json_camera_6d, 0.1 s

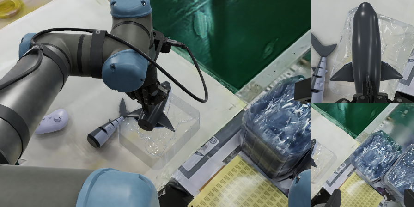R 282 -6 573, 5 12 99, 100 8 -6, 87. L -20 8 903, 10 61 78, 92 25 -31, 5. Camera 899, 0 -57 -82
{"right": {"position": [0.282, -0.006, 0.573], "rotation": [0.088, -0.990, 0.111, 0.995, 0.082, -0.055], "gripper": 0.087}, "left": {"position": [-0.020, 0.008, 0.903], "rotation": [0.385, -0.751, 0.537, 0.917, 0.248, -0.312], "gripper": 0.005}}

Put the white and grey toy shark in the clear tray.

{"right": {"position": [0.282, -0.006, 0.573], "rotation": [0.088, -0.990, 0.111, 0.995, 0.082, -0.055], "gripper": 0.087}, "left": {"position": [-0.022, 0.016, 0.912], "rotation": [0.376, -0.766, 0.521, 0.918, 0.233, -0.320], "gripper": 0.000}}
